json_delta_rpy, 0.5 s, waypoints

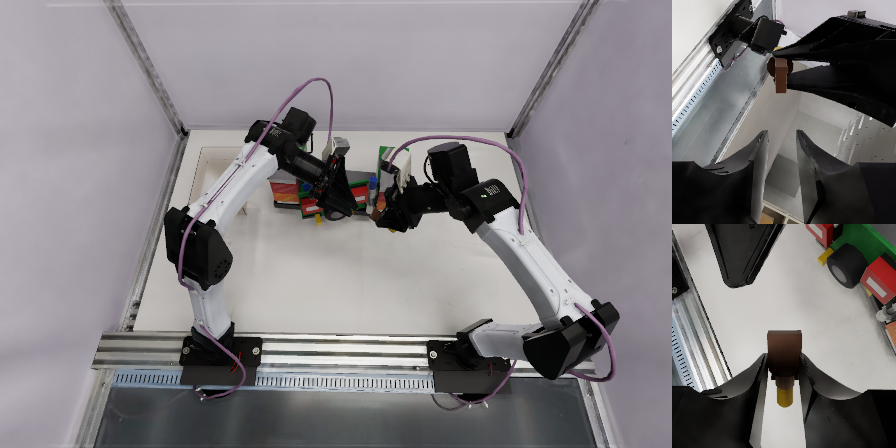R 239 -79 273, 25 78 -57, 89 -42 -19, 26. L 253 -9 297, -28 -88 -39, 3 -41 91, 24. Camera -173 12 956, 50 1 -87, 2 -100 -1

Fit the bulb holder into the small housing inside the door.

{"right": {"position": {"x": -10.7, "y": 8.3, "z": 7.0}, "rotation": {"roll": -3.3, "pitch": -2.3, "yaw": 10.9}, "grip": 0.00}, "left": {"grip": 0.26}}
